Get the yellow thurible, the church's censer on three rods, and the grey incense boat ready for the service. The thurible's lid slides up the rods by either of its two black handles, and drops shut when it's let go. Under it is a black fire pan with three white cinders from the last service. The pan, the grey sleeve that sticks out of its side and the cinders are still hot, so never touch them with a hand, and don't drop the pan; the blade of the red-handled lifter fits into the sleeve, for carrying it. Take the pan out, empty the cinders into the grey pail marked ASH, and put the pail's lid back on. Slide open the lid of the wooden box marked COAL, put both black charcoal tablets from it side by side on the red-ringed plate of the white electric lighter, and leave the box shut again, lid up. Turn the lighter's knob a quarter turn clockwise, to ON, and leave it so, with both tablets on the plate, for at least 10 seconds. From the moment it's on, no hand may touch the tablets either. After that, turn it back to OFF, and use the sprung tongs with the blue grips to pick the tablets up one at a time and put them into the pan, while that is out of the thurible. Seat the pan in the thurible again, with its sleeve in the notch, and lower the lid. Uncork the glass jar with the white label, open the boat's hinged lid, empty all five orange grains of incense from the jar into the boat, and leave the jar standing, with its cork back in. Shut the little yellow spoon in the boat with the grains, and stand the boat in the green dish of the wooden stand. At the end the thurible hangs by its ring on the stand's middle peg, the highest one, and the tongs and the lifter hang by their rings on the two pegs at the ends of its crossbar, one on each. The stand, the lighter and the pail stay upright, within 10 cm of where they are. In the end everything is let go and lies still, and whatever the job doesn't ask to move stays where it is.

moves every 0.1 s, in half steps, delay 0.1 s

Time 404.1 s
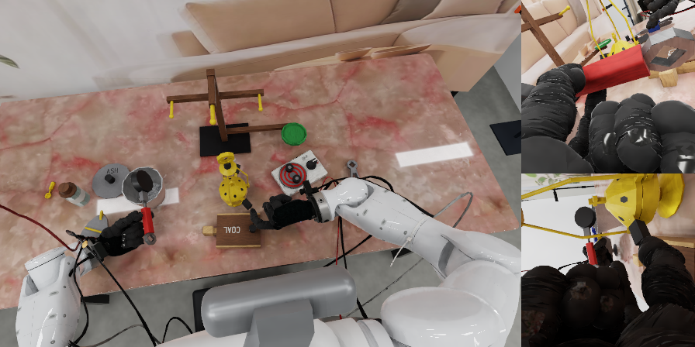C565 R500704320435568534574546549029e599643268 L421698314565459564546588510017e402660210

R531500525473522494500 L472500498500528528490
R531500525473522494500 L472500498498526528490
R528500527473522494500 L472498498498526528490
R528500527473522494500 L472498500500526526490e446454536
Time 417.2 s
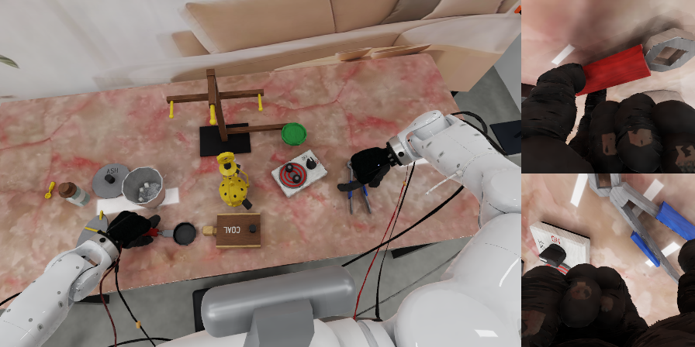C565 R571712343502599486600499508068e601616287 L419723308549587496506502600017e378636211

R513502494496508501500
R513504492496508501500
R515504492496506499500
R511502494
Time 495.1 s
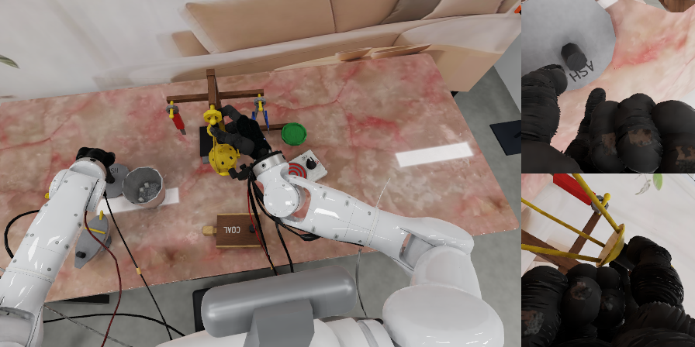C565 R472656357405475518483497402015e583651278 L382710351499600499459501591036e386646241

R498508510
R499508508
R497504504
hold
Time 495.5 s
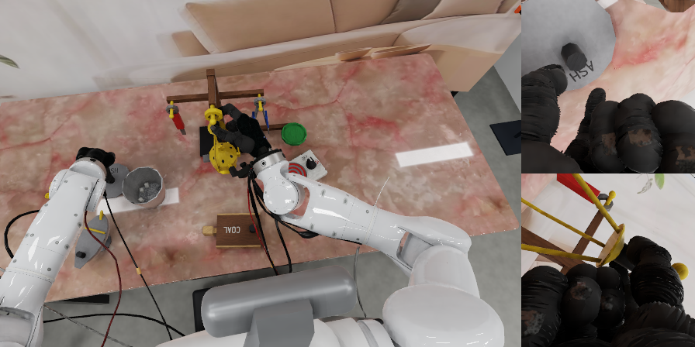C565 R472657359405475518482497402015e582651278 L382710351499600499459501591036e386646241

hold
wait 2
R498500500500498500525
R500500500500500500525
R502500500500500500517
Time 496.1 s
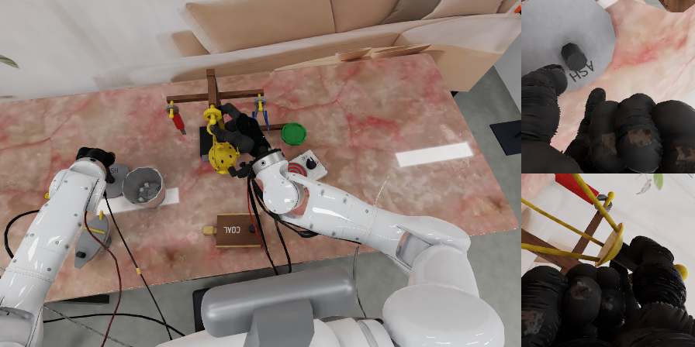C565 R472656359405474517483497402033e582651278 L382710351499600499459501591036e386646241

hold
R519510497
R535514493
R539518494
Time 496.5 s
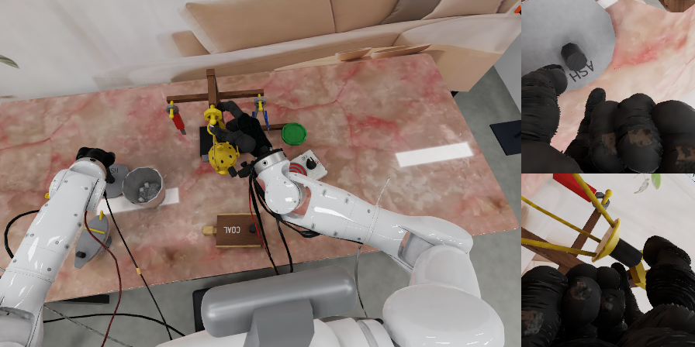C565 R475657358405474516483498401035e584650278 L382710351499600499459501591036e386646241

R523514497
R521508497
R521506497
R523508497
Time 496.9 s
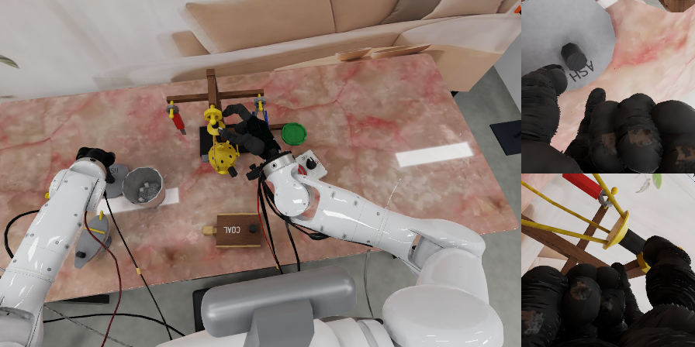C565 R479657357405474517483498401035e587649276 L382710351499600499459501591036e386646241

R519508497
R518508499
R518508499
R519508497
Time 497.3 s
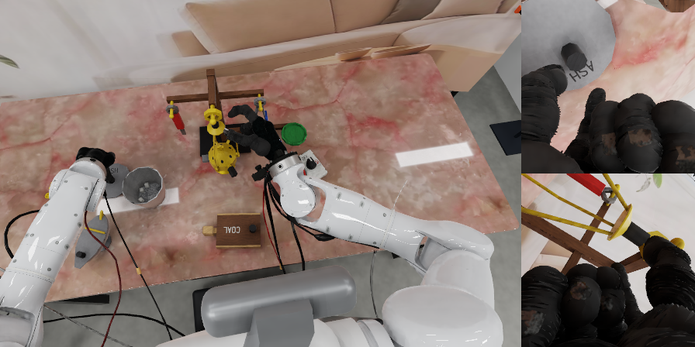C565 R482657357405474517483498401035e589648275 L382710351499600499459501591036e386646241

R514506498
R508506499
R504506501
R502506500
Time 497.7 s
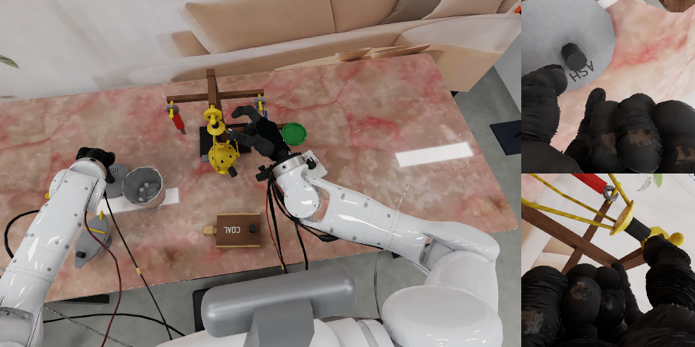C565 R483658357405474517483498401035e591647274 L382710351499600499459501591036e386646241

R502506500
R502506500
R502506500
R502506500
R502506500
R502504500
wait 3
L496518499
L494536499502502498500
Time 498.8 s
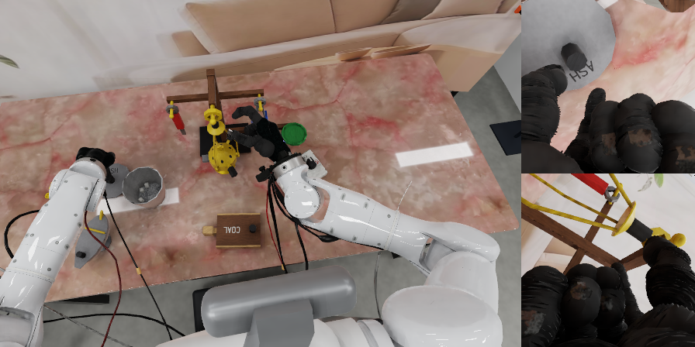C565 R484658357405475517483497401035e591647274 L381711351499600500459500591036e387647241

L494546497
L497544493
L501538496
L502534498
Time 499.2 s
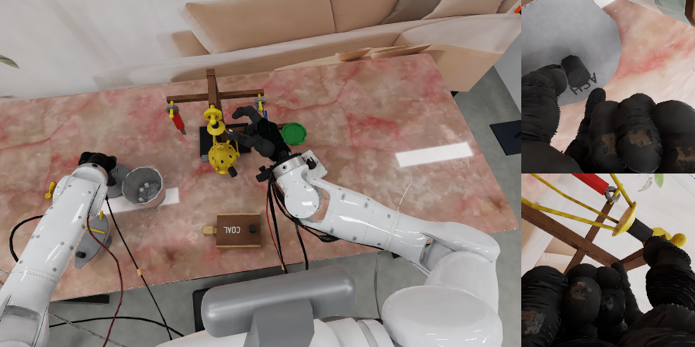C565 R484658357405475517483497401035e591647274 L380718351500600500459499591036e388648241

L502522498500500500463
L502508498500500500463
L502504498500500500486
L502504498500500500486
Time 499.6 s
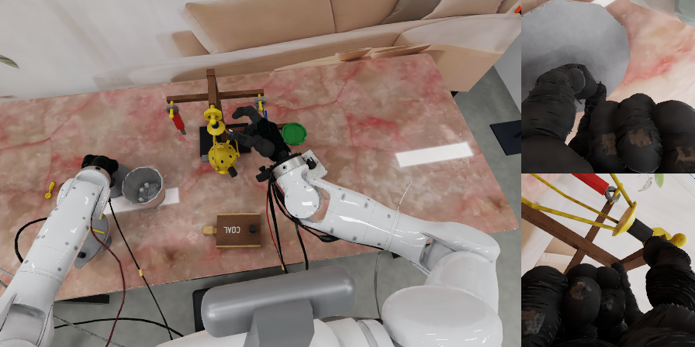C565 R484658357405475517483497401035e591647274 L380720351500600501459499591018e388648241

L502504498498500500486
L502478498
L502452498
L499434504
L499434504
L501460504
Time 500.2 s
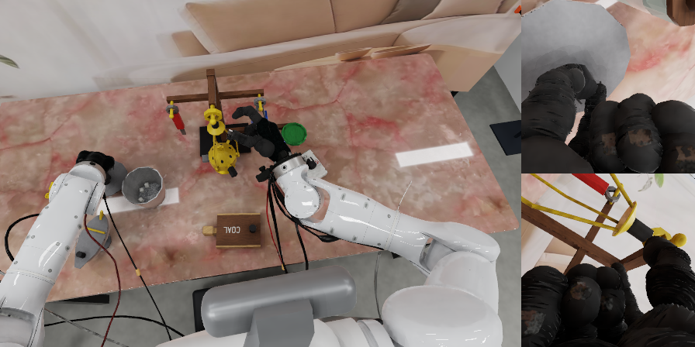C565 R484658357405475517483497401035e591647274 L381711350500600499459501591018e386646240

L501484506
hold
hold
L512478512502508500490
L521456523504514503490
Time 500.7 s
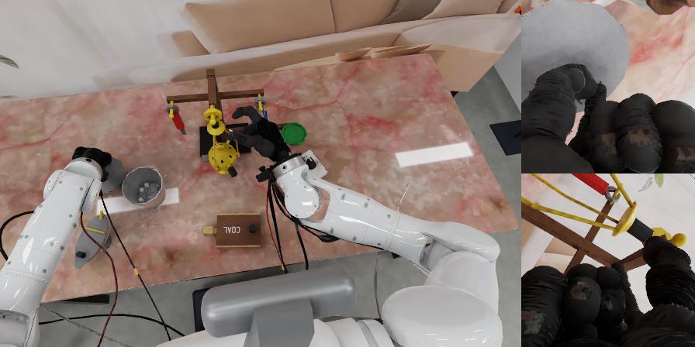C565 R484658357405475517483497401035e591647274 L381708351500600500461500592018e385645240

L537434534506522503490
L551426538504528503490
L561444522504532501490
L566464504504534501490
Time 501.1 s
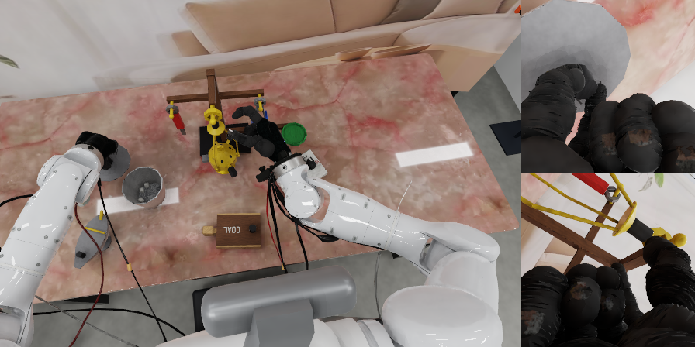C565 R484658357405475517483497401035e591647274 L391695357499600503479497598018e383642242

L543488495500522502490
L540500478500518500490
L548504463498522500490
L555508458496524499490
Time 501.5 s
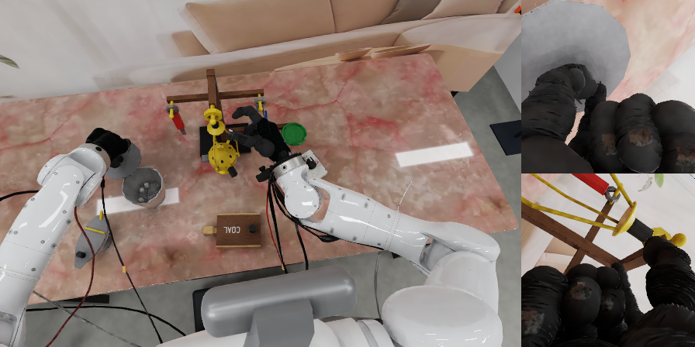C565 R484658357405475517483497401035e591647274 L402694352499600503498497600017e381640238

L550504453498522500490
L547500445498520500490
L545500442496518499490
L538512453496514499490
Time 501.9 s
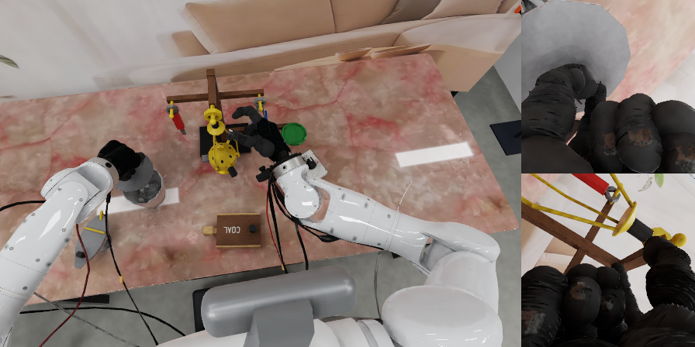C565 R484658357405475517483497401035e591647274 L410694343499600501509499600018e378638234

L530526462498510500490
L518534476
L507534491
L500520498
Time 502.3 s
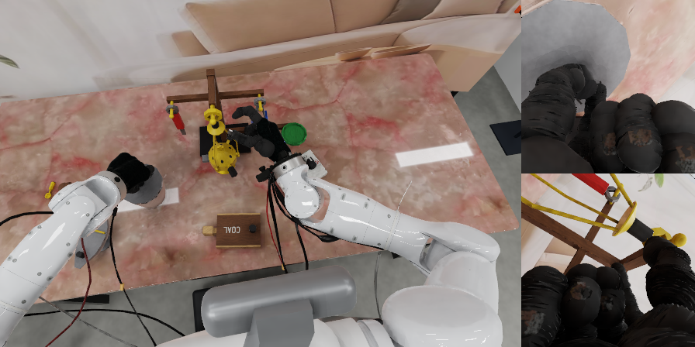C565 R484658357405475517483497401035e591647274 L413699338499600501514500599018e377637231

L500508498
L502502498500500498526
L502502498500500498526
L500502500500500500518
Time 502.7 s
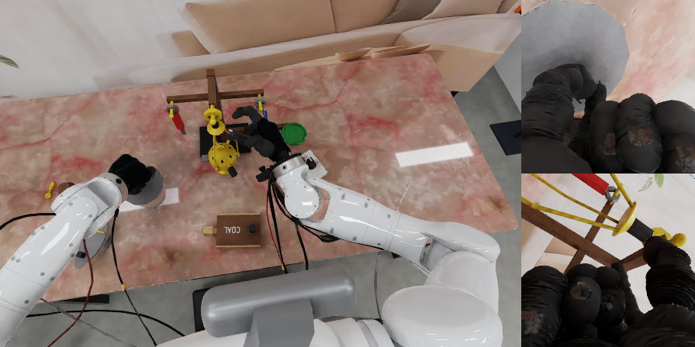C565 R484658357405475517483497401035e591647274 L414700338500600501514500599036e378638231

hold
L500480500
L500460500
L500446502
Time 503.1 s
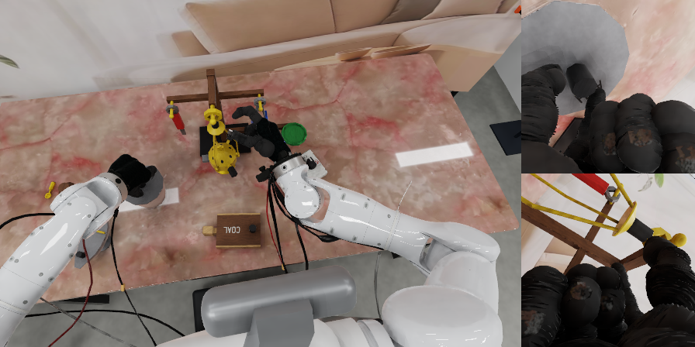C565 R484658357405475517483497401035e591647274 L414696338499600500514500599038e377637230

L500448502
L500470502
L500488502
hold
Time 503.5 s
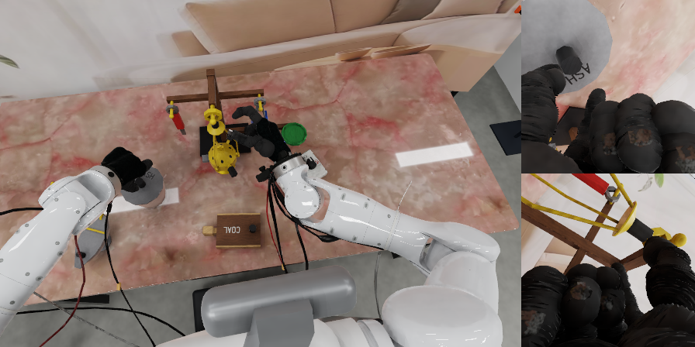C565 R484658357405475517483497401035e591647274 L414690338499600501514499599038e375633229

hold
L485502481504502501500
L468504461510504502500
L456512445514504504506
L453514438514506504506
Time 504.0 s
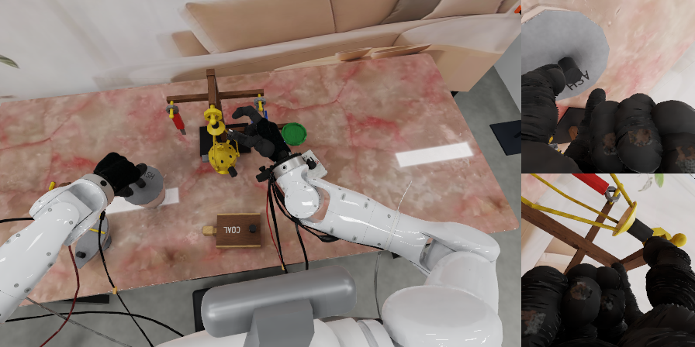C565 R484658357405475517483497401035e591647274 L408690333499600509516492598041e372625224

L455516436512506504500
L453516438511504506505
L455516436511504506505
L458518435510506504500
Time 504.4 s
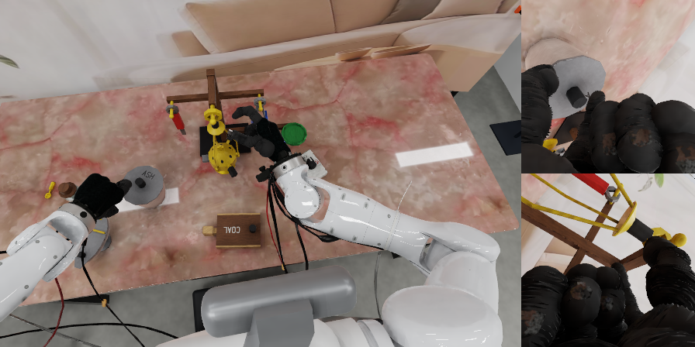C565 R484658357405475517483497401035e591647274 L398691321497598522520479596047e368606217

L456520432510506504505
L452520434511506506505
L452520434509504505500
L450518433510504504500
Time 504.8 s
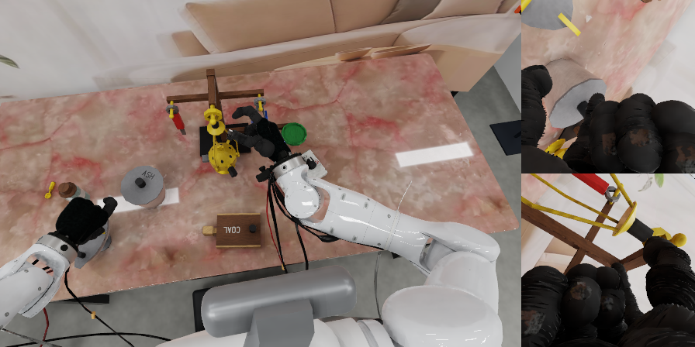C565 R484658357405475517483497401035e591647274 L390692309496595532525470592051e367594217

L449518435512504504500
L449518435511504506500
L453516438512504504508
L458516447510504504508
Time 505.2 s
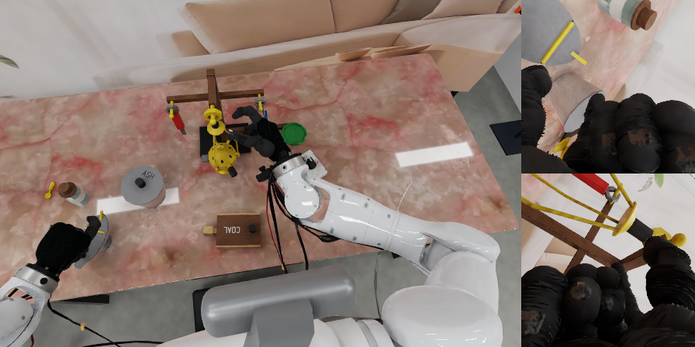C565 R484658357405475517483497401035e591647274 L382694299496591541528461588055e367591218

L464514456508502503500
L473510463506502503500
L480510473
L483508479504500501500
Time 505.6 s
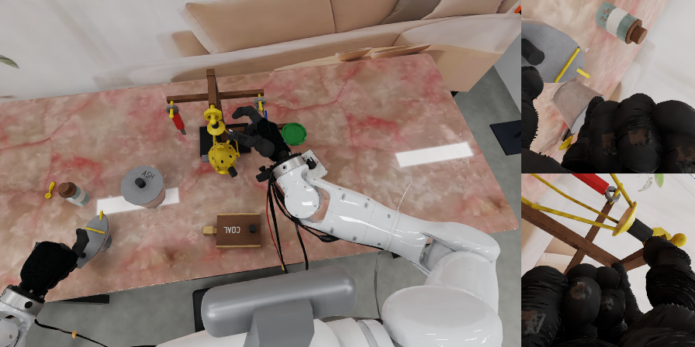C565 R484658357405475517483497401035e591647274 L376695292495589545531458586058e367592217

L487506482
L489508480502500502500
L488504484504502503500
L490504484
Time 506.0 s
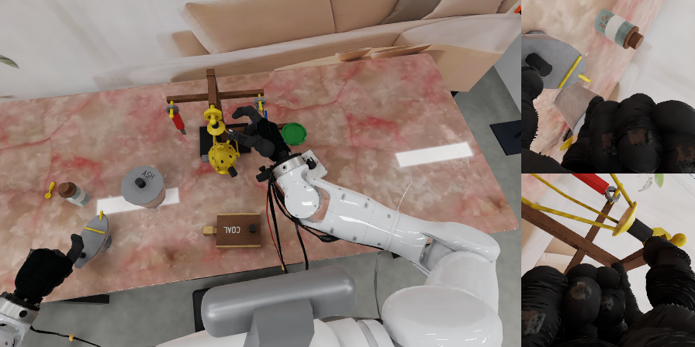C565 R484658357405475517483497401035e591647274 L374696289494587549532455584058e367593217

L488506484
L490506484502500500500
L493504491
L499504494
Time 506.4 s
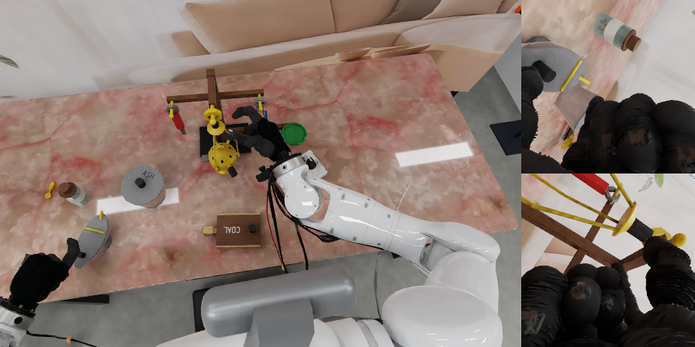C565 R484658357405475517483497401035e591647274 L372696287494587550532455583058e367594217

hold
hold
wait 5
L498524500
L498548500
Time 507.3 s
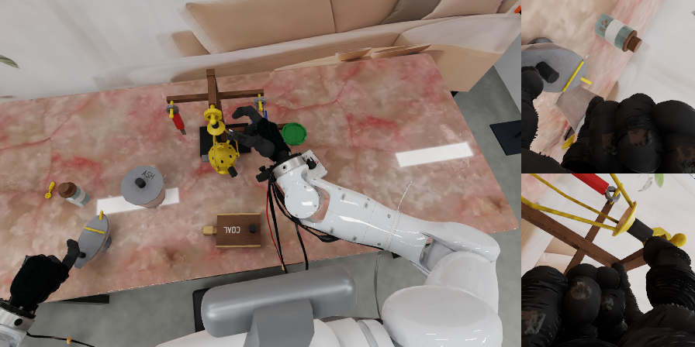C565 R484658357405475517483497401035e591647274 L372698287494587550532455583058e367597216

L498558500
L498556502502500500500
L501530516
L505506531
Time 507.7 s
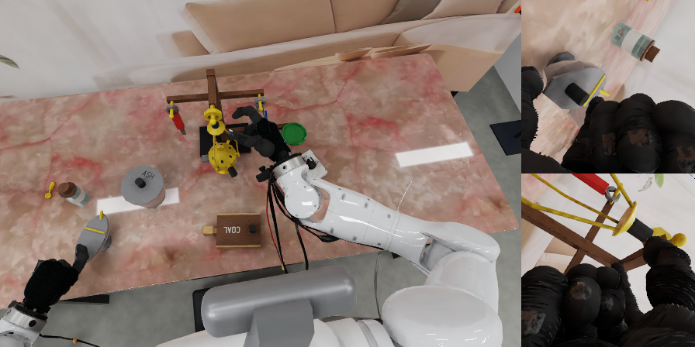C565 R484658357405475517483497401035e591647274 L373709287494587550533455583058e367606214

L504482525504500501500
L508470511504502499500
L510462504504502499492
L510460502504502499492
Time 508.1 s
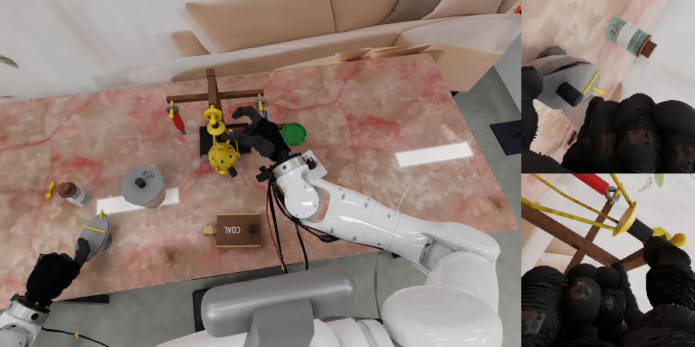C565 R484658357405475517483497401035e591647274 L374703290495585552533452581054e367602215

L519456509500500500482
L526450518496500501485
L529452533490500502485
L527458547483498503491
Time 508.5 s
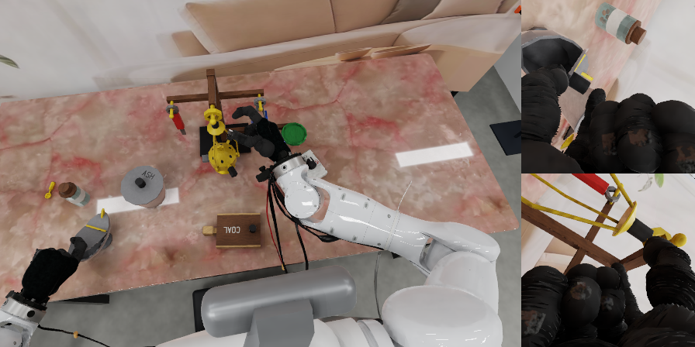C565 R484658357405475517483497401035e591647274 L377696292493587548532456584030e367594217

L526462557475496506494
L523468562470494510500
L522476566468494509500
L522484566468494509500
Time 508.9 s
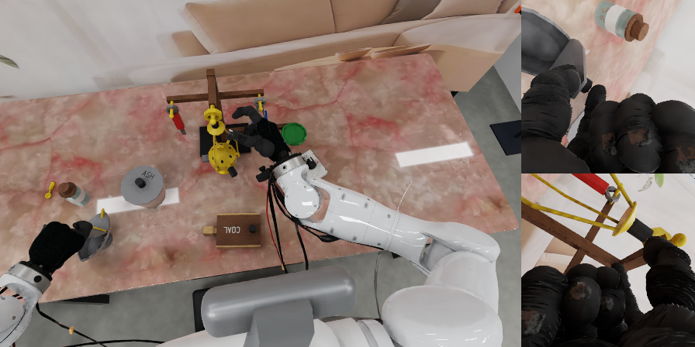C565 R484658357405475517483497401035e591647274 L381692303486596525529479593023e368587219

L520488570474496508500
L521494570481498507500
L511494546491498505500
L506474539496498501506
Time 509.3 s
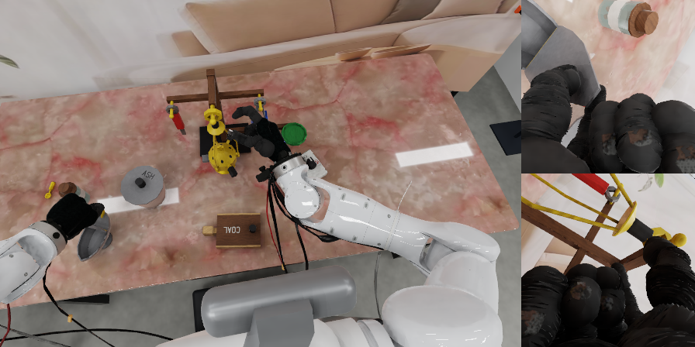C565 R484658357405475517483497401035e591647274 L385692314481598508527497596023e367592218

L502466537491498503506
L503442533
L501432518
L499456506
